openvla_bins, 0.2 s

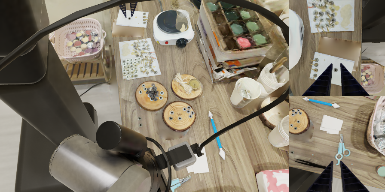R 40 192 550, 39 27 88, 40 82 -42, 18. L -59 -306 876, 4 72 69, -99 13 -8, 21. Camera 682, 0 -47 -88

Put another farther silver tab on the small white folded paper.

128 128 128 128 128 128 49 133 165 107 129 129 130 48
